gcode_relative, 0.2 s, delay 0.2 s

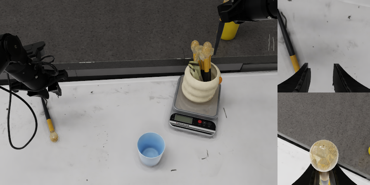R 477 -213 368, 69 39 -61, 49 -87 -1, 13. L 444 218 130, 18 -18 -97, 11 -97 20, 29. Camera 8 -8 717, 59 -2 -81, -4 -100 0

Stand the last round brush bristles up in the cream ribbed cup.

T1 G91 G1 X-0.5 Y-0.3 Z0.2 A-0.2 B-0.2 C0.1 S0.0
T2 G91 G1 X-1.6 Y5.3 Z-7.5 A1.1 B1.4 C2.4 S30.2
